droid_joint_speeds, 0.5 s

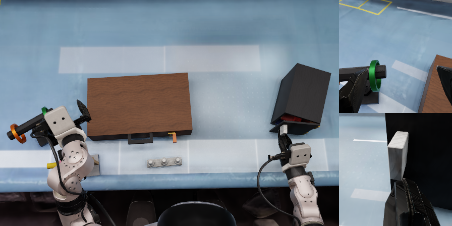R joints 13 -52 11 6 51 -18 9, 282 -281 53, 96 14 -26, 14 -99 0, 0. L joints -19 33 27 -31 -74 69 62, 319 301 156, 78 42 -47, 47 -88 0, 83. Camera 98 33 940, 27 0 -96, 0 -100 0

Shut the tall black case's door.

[-0.19, 0.00, 0.03, 0.16, 0.00, 0.06, 0.12, 1.00, 0.00, 0.00, 0.00, 0.00, 0.00, 0.00, 0.00, 0.00]
